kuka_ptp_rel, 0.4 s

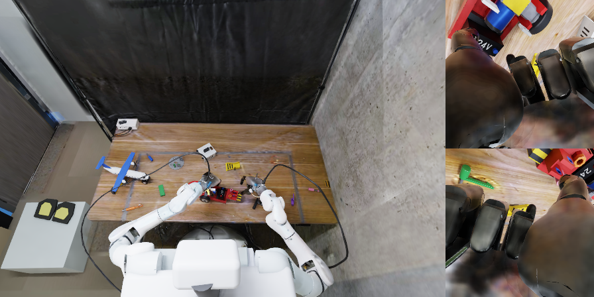R joints -75 -48 -1 -140 -29 -33 33, 443 -168 132, 3 43 -90, -97 22 7, 47, tips -32 -133 241, -29 -190 242, -7 -144 142, 13 -146 138, 32 -150 128. L joints 34 42 53 -131 58 20 -53, 445 -14 113, 0 -2 -100, 94 -35 1, 49, tips -37 140 234, -38 201 235, -12 152 144, 5 158 133, 24 162 123. Camera -106 -29 1373, 55 -2 -83, -2 -100 2

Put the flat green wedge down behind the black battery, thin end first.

R: PTP_REL {A1 16.55, A2 -4.75, A3 -5.47, A4 5.54, A5 3.03, A6 -0.43, A7 11.18}
R: GRIP(49.8)
L: PTP_REL {A1 -0.35, A2 11.46, A3 -6.25, A4 -2.36, A5 -9.12, A6 -10.82, A7 5.56}
L: GRIP(40.7)
L: SET_thumb({thumb_x 1.6, thumb_y 3.8, thumb_z -0.7})
L: SET_index({index_x 1.6, index_y -4.8, index_z -0.6})
